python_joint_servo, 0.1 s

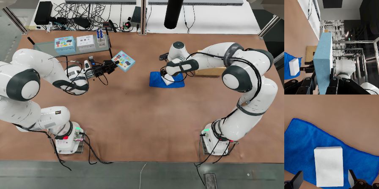R joints 37 19 -2 -127 2 147 7, 455 -206 78, 0 1 -100, 44 -90 -1, 88. L joints 12 -5 -34 -160 -135 106 73, 416 180 276, 43 -90 0, 0 0 100, 27. Camera -204 25 1159, 40 -2 -91, 1 -100 2
right.servo_j([0.649, 0.335, -0.041, -2.208, 0.033, 2.566, 0.127])
right.gripper.move(0.088)
left.servo_j([0.210, -0.079, -0.595, -2.785, -2.355, 1.848, 1.266])
left.gripper.move(0.027)

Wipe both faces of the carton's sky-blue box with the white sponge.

right.servo_j([0.656, 0.233, -0.048, -2.229, 0.017, 2.477, 0.140])
right.gripper.move(0.089)
left.servo_j([0.245, -0.126, -0.556, -2.819, -2.373, 1.847, 1.242])
left.gripper.move(0.000)
